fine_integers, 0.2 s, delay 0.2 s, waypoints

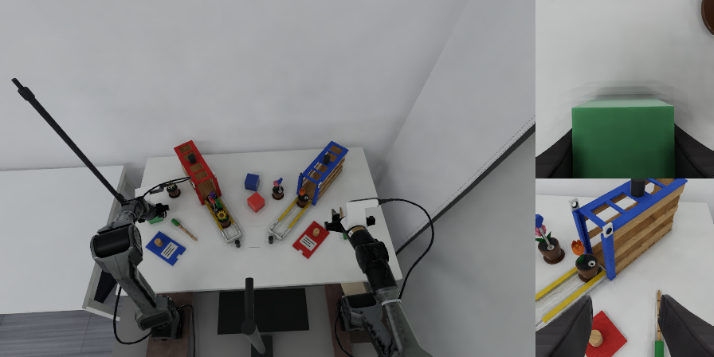R 253 -270 226, 82 7 -56, 9 -100 0, 45. L 380 411 25, 35 11 -93, 26 -97 -2, 45. Camera -150 -37 1032, 56 -1 -83, -4 -100 -2
25298,-26965,22648,-27442,-1213,-14477,4473,37959,41108,2524,-29942,-3871,-5640,4517

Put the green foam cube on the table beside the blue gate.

25283,-26945,22714,-27441,-1239,-14500,4546,39166,41263,3124,-29774,-4157,-6566,4394
